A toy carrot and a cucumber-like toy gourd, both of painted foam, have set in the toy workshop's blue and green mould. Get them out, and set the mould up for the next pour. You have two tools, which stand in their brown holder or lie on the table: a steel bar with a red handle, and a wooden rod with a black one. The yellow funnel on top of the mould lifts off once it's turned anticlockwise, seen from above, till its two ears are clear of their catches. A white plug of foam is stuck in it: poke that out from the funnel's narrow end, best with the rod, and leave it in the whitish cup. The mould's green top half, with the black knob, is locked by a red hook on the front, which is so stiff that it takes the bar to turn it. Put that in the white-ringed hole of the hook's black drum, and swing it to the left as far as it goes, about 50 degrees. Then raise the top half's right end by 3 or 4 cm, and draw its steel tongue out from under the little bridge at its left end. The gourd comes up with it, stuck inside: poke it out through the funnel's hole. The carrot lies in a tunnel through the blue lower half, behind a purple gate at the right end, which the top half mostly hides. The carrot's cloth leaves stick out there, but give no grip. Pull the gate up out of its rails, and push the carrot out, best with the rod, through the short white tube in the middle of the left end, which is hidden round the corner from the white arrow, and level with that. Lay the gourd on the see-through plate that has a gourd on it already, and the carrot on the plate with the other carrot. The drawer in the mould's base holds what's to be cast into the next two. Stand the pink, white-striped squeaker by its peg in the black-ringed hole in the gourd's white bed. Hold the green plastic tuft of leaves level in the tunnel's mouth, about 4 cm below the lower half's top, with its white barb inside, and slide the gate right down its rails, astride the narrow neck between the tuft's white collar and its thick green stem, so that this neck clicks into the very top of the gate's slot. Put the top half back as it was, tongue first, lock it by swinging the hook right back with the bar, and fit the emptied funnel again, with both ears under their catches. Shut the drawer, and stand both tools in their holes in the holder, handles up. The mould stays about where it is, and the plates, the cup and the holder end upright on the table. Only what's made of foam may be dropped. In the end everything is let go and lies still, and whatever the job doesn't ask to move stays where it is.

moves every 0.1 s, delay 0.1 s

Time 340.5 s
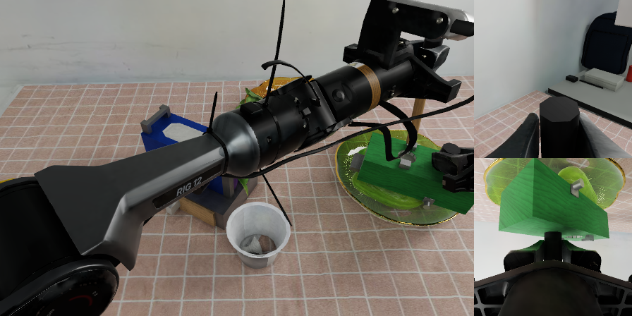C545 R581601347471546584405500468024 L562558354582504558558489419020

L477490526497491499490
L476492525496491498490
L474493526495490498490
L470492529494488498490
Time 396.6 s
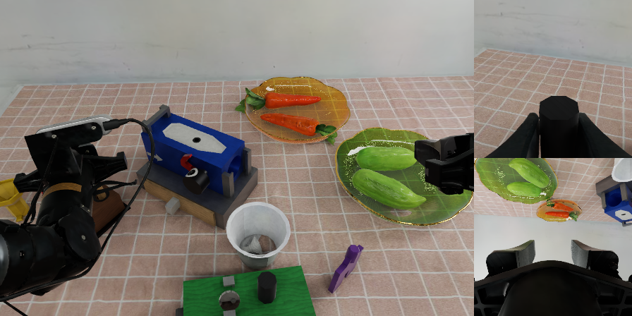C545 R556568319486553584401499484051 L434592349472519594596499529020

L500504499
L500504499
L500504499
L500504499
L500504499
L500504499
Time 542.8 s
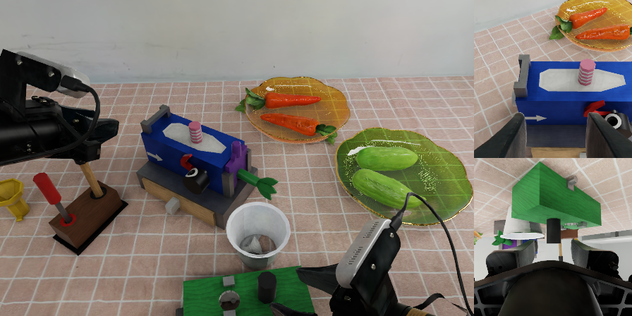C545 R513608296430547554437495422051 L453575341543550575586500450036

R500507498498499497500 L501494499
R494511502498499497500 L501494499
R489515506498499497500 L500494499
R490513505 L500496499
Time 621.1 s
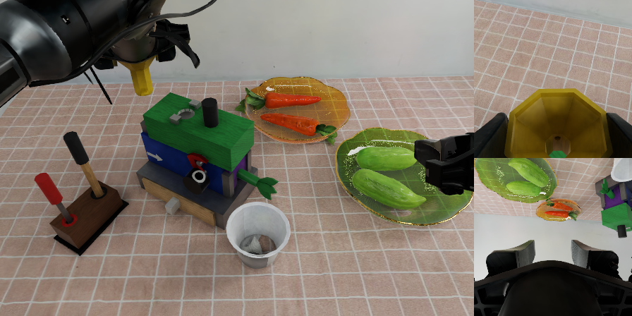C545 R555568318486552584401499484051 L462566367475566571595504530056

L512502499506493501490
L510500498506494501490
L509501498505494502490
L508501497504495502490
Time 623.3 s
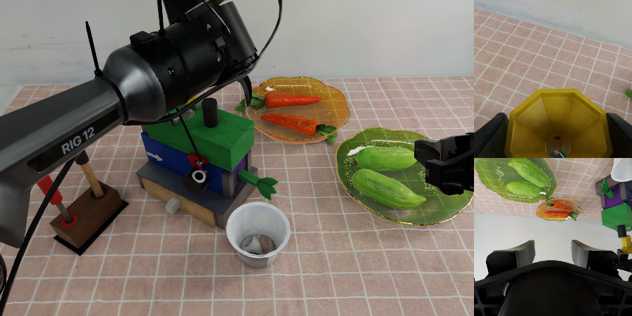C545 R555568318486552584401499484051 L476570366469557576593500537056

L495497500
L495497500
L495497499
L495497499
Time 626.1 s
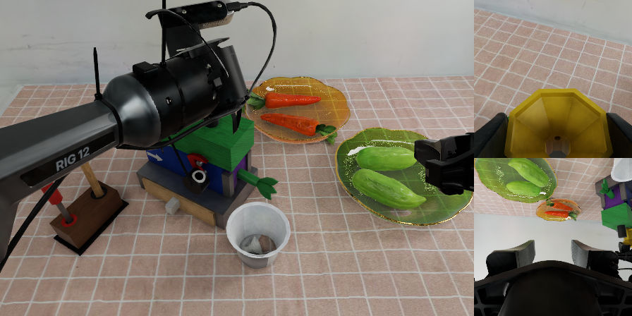C545 R555568318486552584401499484051 L474576366469554579593501536056

L501498500
L502499499
hold
hold
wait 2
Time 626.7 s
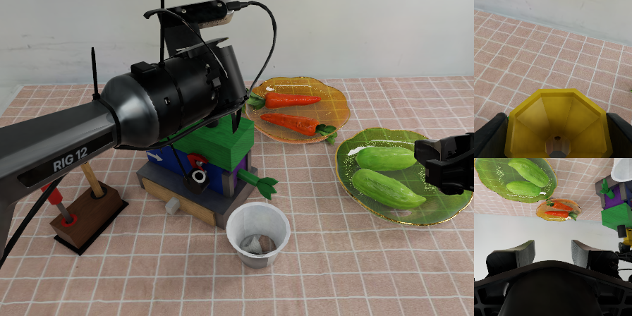C545 R555568318486552584401499484051 L475576366470554579593500536056

hold
hold
hold
hold
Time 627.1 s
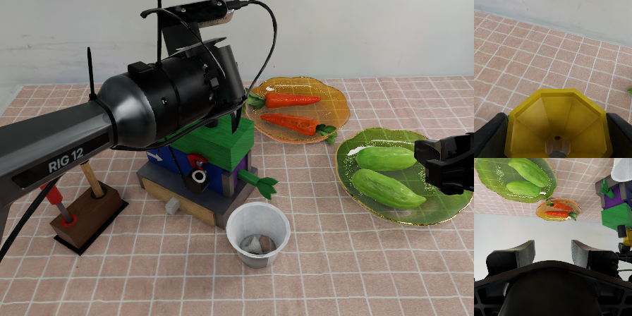C545 R555568318486552584401499484051 L475576365471553579594499535056

hold
L500502501
L501505501
L501507501499500501490
L501509501498499502490
L501510502498500502490
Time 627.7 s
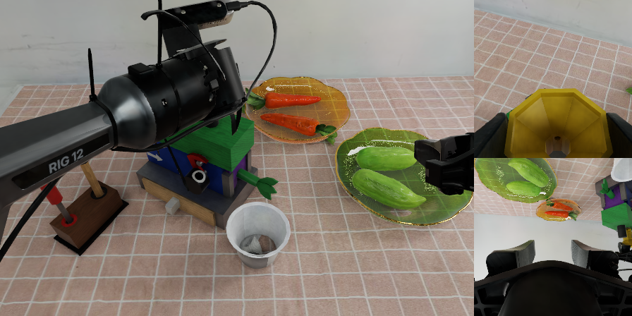C545 R555568318486552584401499484051 L475576365472554579594498535056

L501512502497500503490
L500510502498503502490
L500508502498508501490
L500509502498511501490
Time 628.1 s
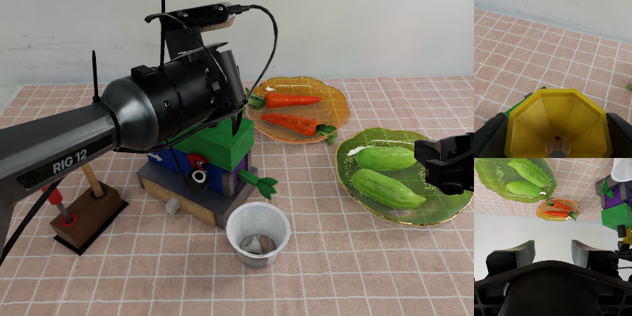C545 R555568318486552584401499484051 L475577366473554580594499533056

L500509502498512501490
L499509501498507501490
L499509501498503501490
L499509500
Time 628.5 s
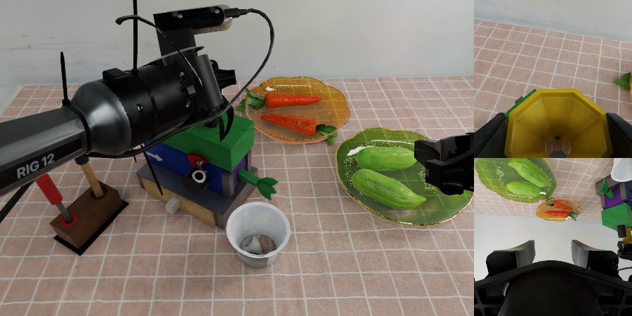C545 R555568318486552584401499484051 L476577366481554582597499522056

L499509500
L499509500
L499509500
L499509500
L499508500
L499508500
L499508500
L499508500
L499508500
L499508500
L499508500
L499507500
L499507500
L499507500
L499506500
L499506500
L499507500
L499506500
L499506500
L498505500
L497504500
L497502500498498501490
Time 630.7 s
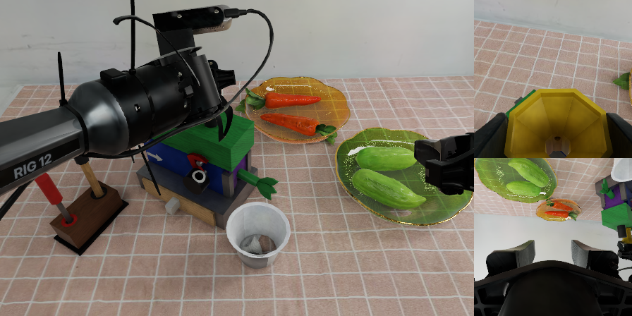C545 R555568318486552584401499484051 L476577366482554582598499522056

L496501500498497501490
L496501500499497501490
L497501500
L497501500
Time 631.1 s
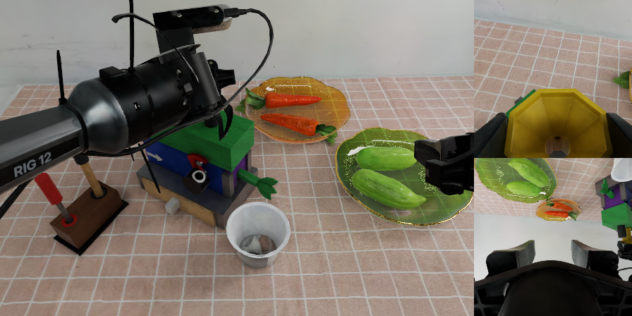C545 R555568318486552584401499484051 L476577366482554582598499521056

L497501500
L498503500
L498504500499499500490
L499506500
L499507500
L498507499
L498507499
L499507500
L499507500
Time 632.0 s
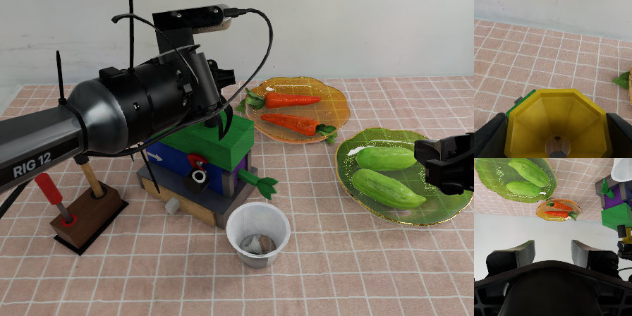C545 R555568318486552584401499484051 L476577366482554582598499521056

L499507499
L499507500
L498507500
L499507500
L499507499
L499507500
L499507500
L499507500
L499507499
L499507499
L499507500
L498503499
L498499498500498501490
L498495498
L498492498501497500490
L498492498
L498492498
L498492499
L498492499
L498492499
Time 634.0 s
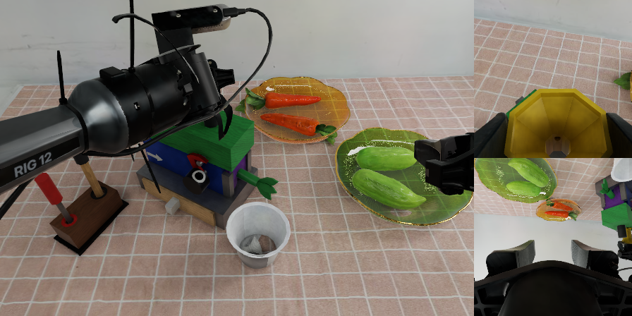C545 R555568318486552584401499484051 L475577366482554582597499522056

L498492499
L498492499
L500492499
L500492499
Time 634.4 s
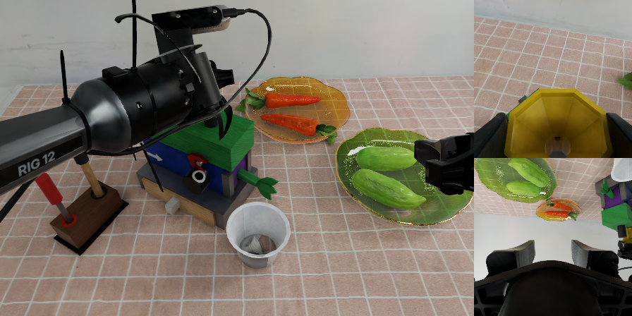C545 R555568318486552584401499484051 L475578366480555581597500524056

L500492499
L500492499
L500492499
L500492499
L500493499
L501493499
L501494499
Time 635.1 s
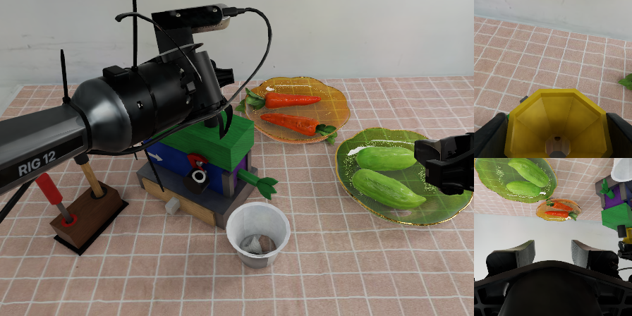C545 R555568318486552584401499484051 L475577366479554581597500525056

L501494500
L502494500
L502494500
L502494500
L502494501
L502494501
L501494500
L502495500
L502495500
L502495501
L502495501
L502495501
L502496501
L502496501
L502496501
L502496501
L502496501
L502496501
L502497501
L502497500
L501497500
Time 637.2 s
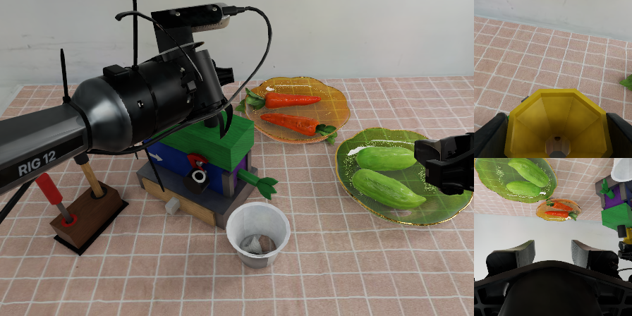C545 R555568318486552584401499484051 L475577366479554581597500525056

L501497500
L501498500
L501497500
L501497500
L501497500
L501497500
L501498500
L501498500
L501498500
L501498500
L501498500
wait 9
L501502501
L501505501499500501490
L501507501
L501509501
L502511501498500501490
L502514501497499502490
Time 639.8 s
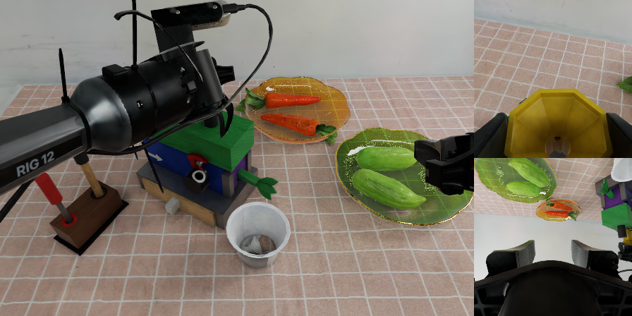C545 R555568318486552584401499484051 L475576366479553582597499525056

L501514501497500502490
L501511501497500502490
L499509500
L500508500
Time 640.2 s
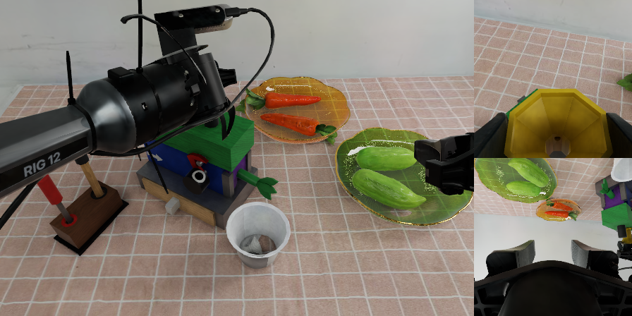C545 R555568318486552584401499484051 L475577366479554582597500525056

L500509500
L499509500
L499508500
L500509500
L500509500
L499509500
L499509500
L500509500
L500508500
L500505500498499501490
L500503500499499501490
L500500499
L500498499499499500490
L499498500497498505490
L498499502495496510490
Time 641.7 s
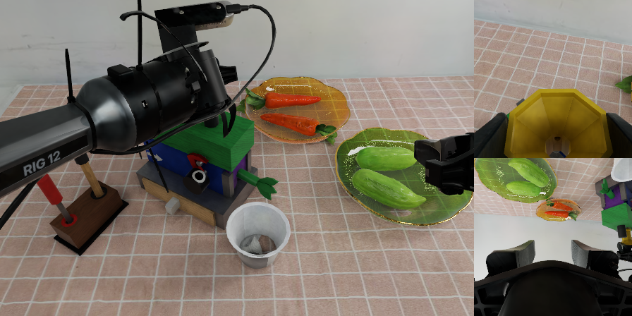C545 R555568318486552584401499484051 L476575367480553582597499524056

L497504501494496510490
L496509499495496507490
L496511498496497503490
L497509498497498501490
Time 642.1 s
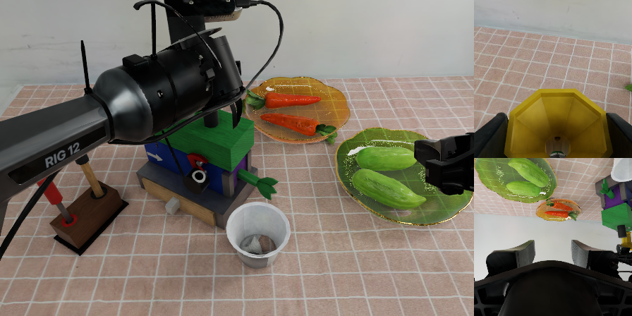C545 R555568318486552584401499484051 L476574367474553581596507526056

L498508499497498501490
L498508499497499501490
L498508499497499501490
L498508499497499501490
L497508499497498501490
L497508498497498501490
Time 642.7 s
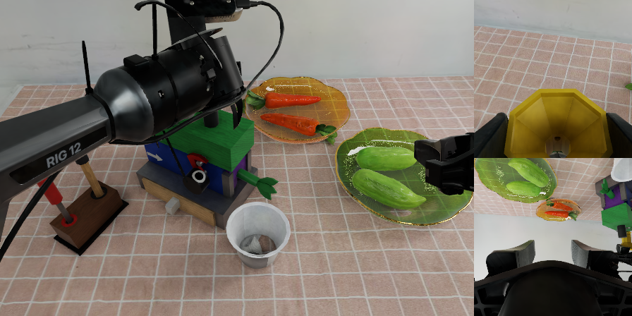C545 R555568318486552584401499484051 L476574367474553581596507526056

L497508499497498501490
L498508499497498501490
L498508499497498501490
L498508499497499501490
L498509498497499501490
L498509499497499501490
L497509498497498502490
L497509498497498502490
L497509498497498501490
L497509499497499501490
L497509499497498501490
L498510498497498501490
L498510497497498501490
L499510497497499501490
L499510498497499501490
L498510498497498501490
L497510498497498501490
L497510498497498501490
L498510498497498501490
L497510498497498501490
L498510498497498501490
L498510498497498501490
L498510498497498501490
L497510498497498501490
L497510498497498501490
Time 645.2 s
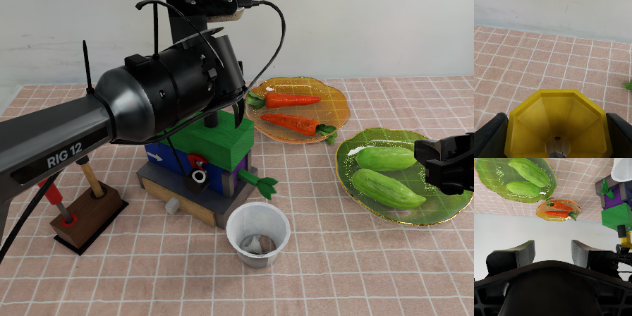C545 R555568318486552584401499484051 L477574367474553581596507526056

L498509498497499501490
L498508498
L498508499
L498508499
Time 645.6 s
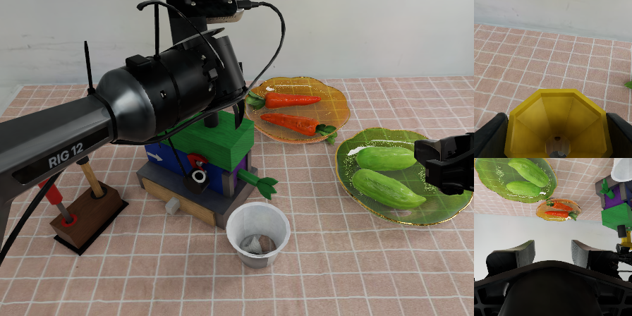C545 R555568318486552584401499484051 L477574367474554580596507526056

L498507499
L498507499
L498507499
L498507499
L498507499
L498506499
L498504499
L498503500
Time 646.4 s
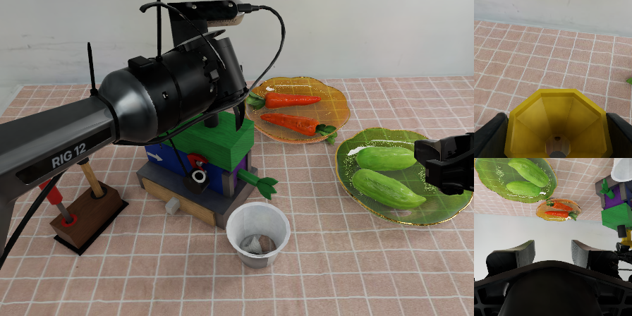C545 R555568318486552584401499484051 L477575367473555579596508527056

L498502500
L499502500
L499502500
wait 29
L499500500
hold
hold
hold
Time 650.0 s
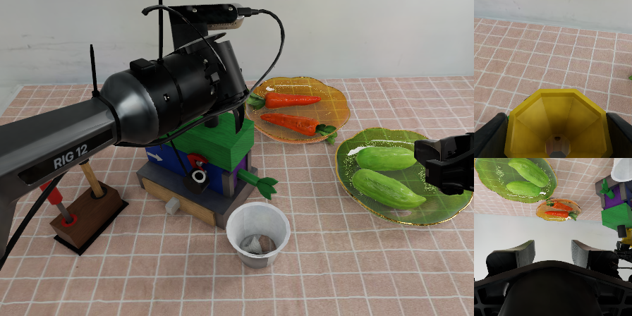C545 R555568318486552584401499484051 L476576366473556579596509527056

L499498501
hold
hold
L498499501
L498499501
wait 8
L501501500
L501503500
L502505501499500500490
L502506502
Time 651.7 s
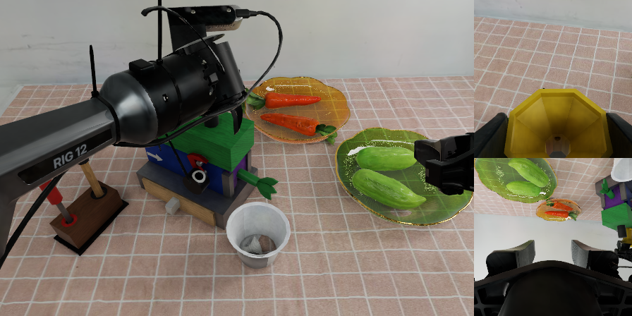C545 R555568318486552584401499484051 L476577366472556578596510527056

L502507502499500501490
L502508502
L503508502
L502507502
L503507502
L502508502
L503508502
L503507502
L502507502
L502507502
L502507502
L502507502
L502507502
L502507502
L502507501
L502506500
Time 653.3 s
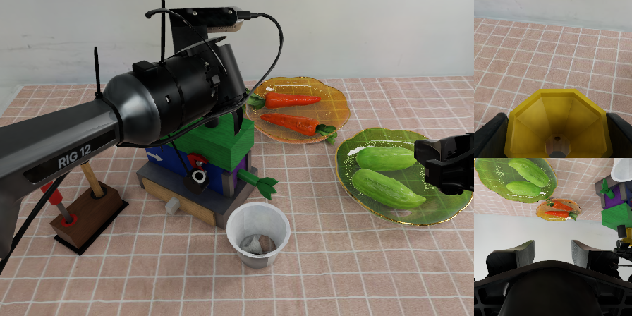C545 R555568318486552584401499484051 L476577367472555578596510527056

L502505500
L502505500
L502505500
L501504499
L500502499
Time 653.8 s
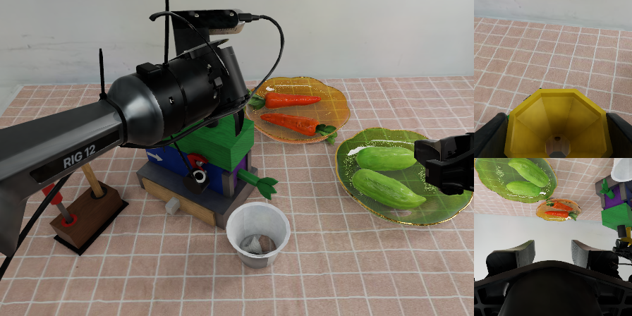C545 R555568318486552584401499484051 L476578367472555578596511527056

L500502499
L500502499
L500502499
L500502499
L500502499
L500502499
L500502499
L500502499
L500502499
L500502498500500498490
L499501498501500496490
L499501498502501495490
L499501498502501494490
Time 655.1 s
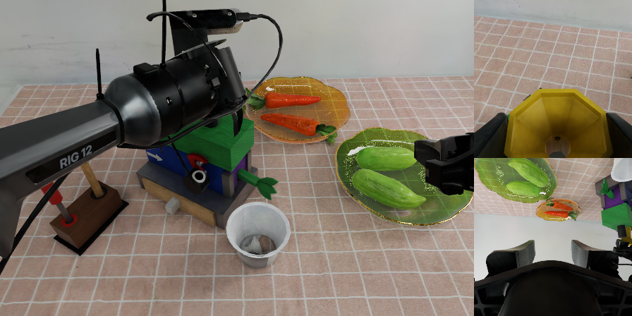C545 R555568318486552584401499484051 L476578367473555579596508527056

L499501498502502494490
L499501497502502494490
L501501498501507496490
L502501499501511499490
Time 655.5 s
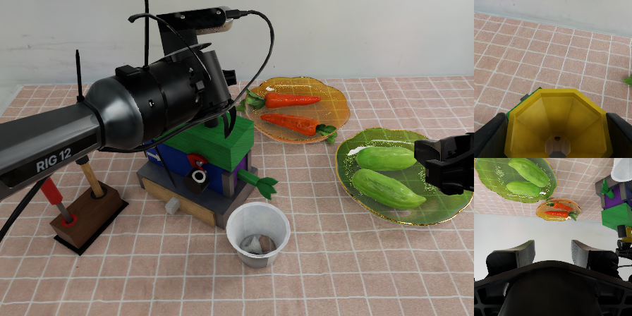C545 R555568318486552584401499484051 L475579367478555580597501526056

L503501499500510500490
L503501499500506501490
L502501499500503501490
hold
